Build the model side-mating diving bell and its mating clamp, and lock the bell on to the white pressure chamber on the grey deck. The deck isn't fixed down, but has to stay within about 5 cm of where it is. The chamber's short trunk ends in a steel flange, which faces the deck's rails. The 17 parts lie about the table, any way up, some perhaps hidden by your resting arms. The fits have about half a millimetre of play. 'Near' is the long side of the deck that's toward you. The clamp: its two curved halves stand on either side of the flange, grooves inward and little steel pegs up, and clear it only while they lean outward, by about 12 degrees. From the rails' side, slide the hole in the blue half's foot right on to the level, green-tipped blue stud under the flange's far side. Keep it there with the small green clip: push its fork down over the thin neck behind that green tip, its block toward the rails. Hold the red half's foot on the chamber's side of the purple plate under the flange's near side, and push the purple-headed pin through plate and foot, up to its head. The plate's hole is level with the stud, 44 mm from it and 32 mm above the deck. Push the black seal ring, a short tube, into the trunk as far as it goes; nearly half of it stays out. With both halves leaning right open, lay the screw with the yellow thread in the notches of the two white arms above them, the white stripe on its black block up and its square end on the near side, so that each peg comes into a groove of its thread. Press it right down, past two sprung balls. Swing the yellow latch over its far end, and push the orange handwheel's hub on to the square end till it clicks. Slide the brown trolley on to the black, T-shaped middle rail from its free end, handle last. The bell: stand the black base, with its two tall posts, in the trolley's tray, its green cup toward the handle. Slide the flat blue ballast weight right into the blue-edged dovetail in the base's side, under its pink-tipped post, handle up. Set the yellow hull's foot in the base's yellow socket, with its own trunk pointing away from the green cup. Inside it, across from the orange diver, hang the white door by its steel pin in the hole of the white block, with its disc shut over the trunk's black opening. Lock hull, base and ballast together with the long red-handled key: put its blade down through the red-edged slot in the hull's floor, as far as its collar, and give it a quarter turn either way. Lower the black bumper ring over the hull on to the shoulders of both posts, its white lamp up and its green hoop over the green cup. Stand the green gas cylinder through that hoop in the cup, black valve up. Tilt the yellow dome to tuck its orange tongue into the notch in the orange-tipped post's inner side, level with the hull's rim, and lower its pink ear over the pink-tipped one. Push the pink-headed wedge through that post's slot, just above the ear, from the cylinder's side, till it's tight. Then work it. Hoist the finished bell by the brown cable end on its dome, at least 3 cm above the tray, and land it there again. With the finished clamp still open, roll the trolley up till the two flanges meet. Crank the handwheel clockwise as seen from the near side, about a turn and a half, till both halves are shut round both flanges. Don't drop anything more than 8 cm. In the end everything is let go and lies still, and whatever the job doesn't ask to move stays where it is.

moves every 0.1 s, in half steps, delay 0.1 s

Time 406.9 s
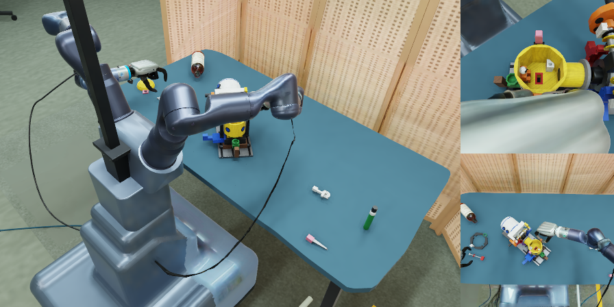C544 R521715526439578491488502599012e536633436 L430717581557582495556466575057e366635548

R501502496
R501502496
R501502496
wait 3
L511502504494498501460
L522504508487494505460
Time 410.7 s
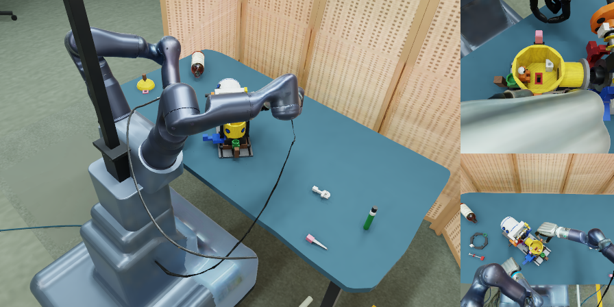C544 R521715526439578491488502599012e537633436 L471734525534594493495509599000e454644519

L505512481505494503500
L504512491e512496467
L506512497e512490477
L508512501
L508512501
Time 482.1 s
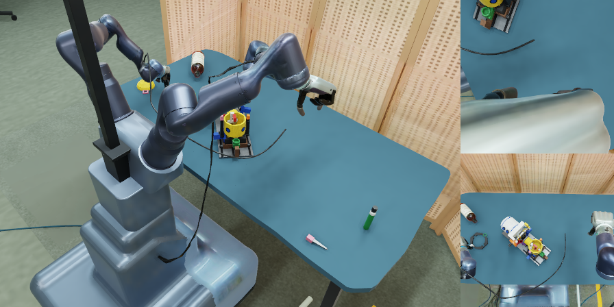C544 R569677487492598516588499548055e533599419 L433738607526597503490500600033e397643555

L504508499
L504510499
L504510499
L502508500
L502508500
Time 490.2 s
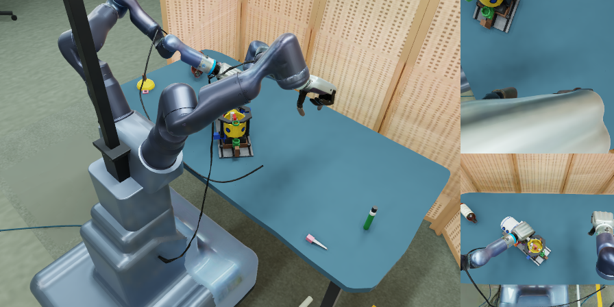C544 R569677487492598516588499548055e533599419 L506706539504597474599498510017e413619556

L500504502
L502504500
L502504502
L504502501
L504502499
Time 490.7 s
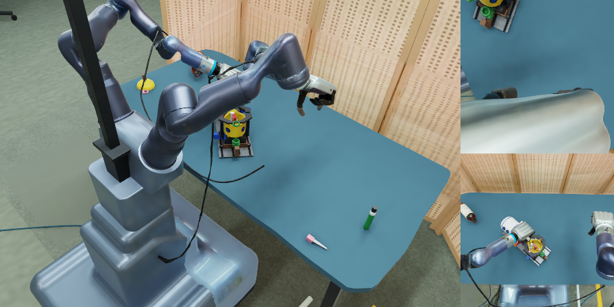C544 R569677487492598516588499548055e533599419 L507707539504597474599498510017e413620556

hold
L502504500
L502504502
L500504500
L500504500
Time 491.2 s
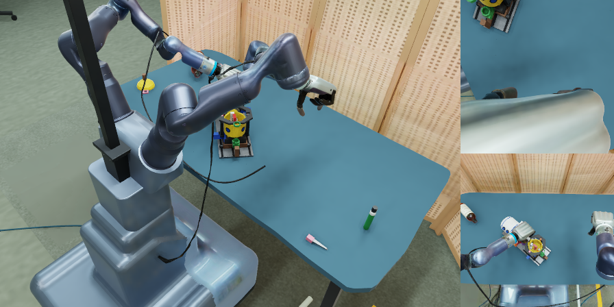C544 R569677487492598516588499548055e533599419 L507708539504597474599498510017e413621556

L500506500
L500506502
L498506502
L498510502
L500514502
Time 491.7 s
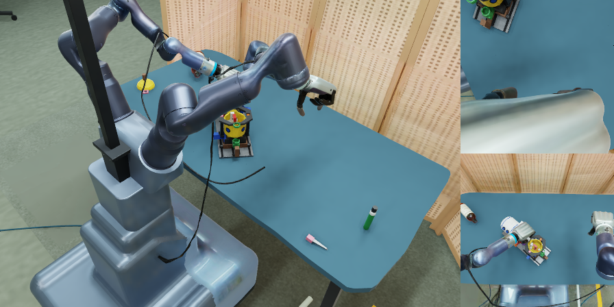C544 R569677487492598516588499548055e533599419 L507709539504597474599498510017e413622556

L500510502
L500506500
L500506502
L498510502
L498512502
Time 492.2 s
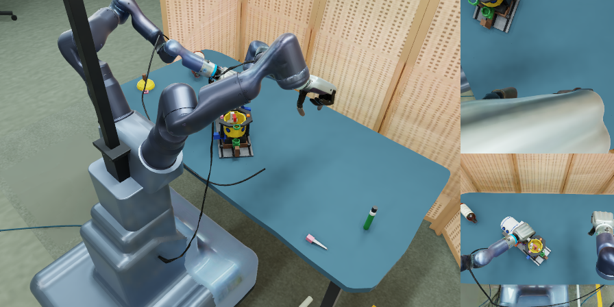C544 R569677487492598516588499548055e533599419 L507711539504597474599498510017e413625556

L500512502
L500510500
L500508500
L500506502
L500506502
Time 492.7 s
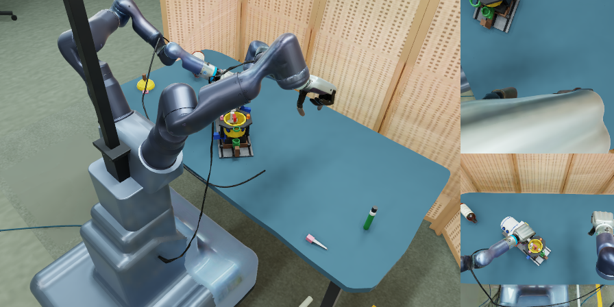C544 R569677487492598516588499548055e533599419 L507713539504597474599498510017e413627556

L500506502
L498506502
L500500500
hold
hold
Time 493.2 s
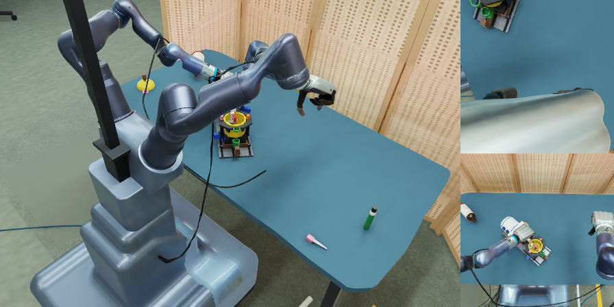C544 R569677487492598516588499548055e533599419 L507714539504597474599498510017e413627556

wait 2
L500500500500500500523
L500500500500500500523
L500500500500500500514
L500500500500500500505
hold
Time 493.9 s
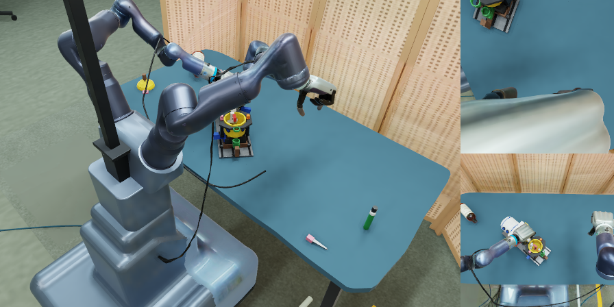C544 R569677487492598516588499548055e533599419 L507714539504597474599498510030e413627556

hold
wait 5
R509510484504508499472 L500478500
R520522468507514497472 L500456500
R529534448509520494490 L489448516502494498528
R533536445511522494500 L473452527504486499528
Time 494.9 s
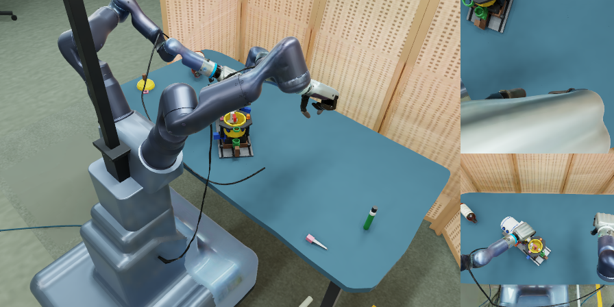C544 R571679484494597522591496541030e534602417 L507708539505597474599498510036e413622556

R531532449509518494500 L471460530506484499514
R530532452509518494500 L464474537508482499505
R531534447511522494500 L453486545508476499500
R527534450509520494500 L452492548506476499500
R524530455509520494500 L450496546505476495500
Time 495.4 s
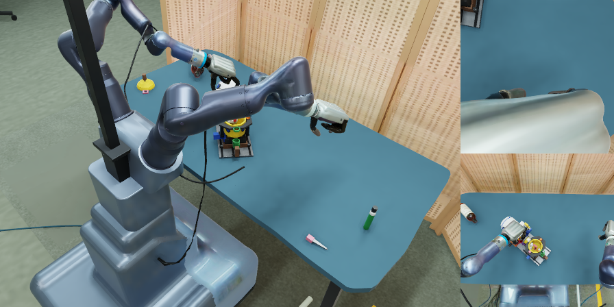C544 R580689470505594533597487520030e538612413 L497700549510598482596495528055e406614556

R524530455513522494500 L446500547507474495500
R525528457511520494500 L449502542507476495500e470512504
R523526459509520494500 L446508537504478491500
R522524463511522494500 L440514538504478489500
R517524462511522494500 L439518534502478491500
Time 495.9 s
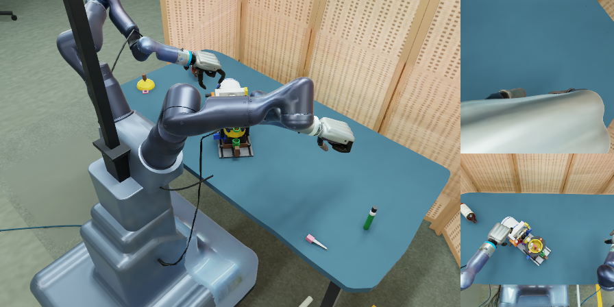C544 R585694461516590541598481502030e539621411 L484701559519598489588488545055e397618557

R516522465509522496500 L440522529502480487500
R516522466509522496500 L440526527501480486500
R517520468511522494500 L438530526501480486500
R515520469511522494500 L439528523501482486500
R513520469511522496500 L435530524499482486500
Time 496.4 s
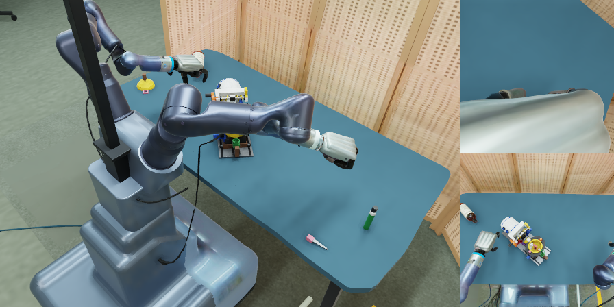C544 R589700453529584546596478481030e539630410 L469706566532595495577477560055e382631555

R513520469511522496500 L435530524499482486500
R513518471511522494500 L433528525499486486500
R511516473511522494500 L433526525499488486500
R511516473511522496500 L433526525500490488500e456510474
R511514473511522496500 L435520522496494489500e463498476
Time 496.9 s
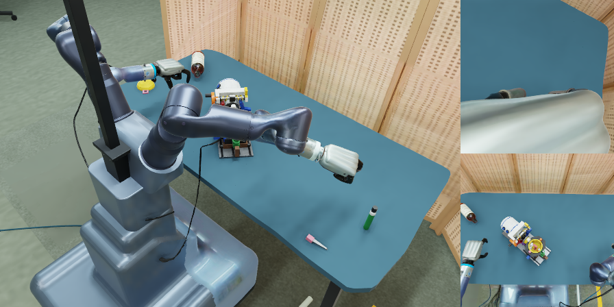C544 R593704446542577548589477460030e539639411 L453713573546589499564468570055e367639547

R511516472511524496500 L431516525496496491500
R510514476511522496500 L433514525497496493500
R513516471513526495500 L437514520495498493500
R516518466515532495500 L437512520494500491500
R514520465517534495500 L444512518497500494500
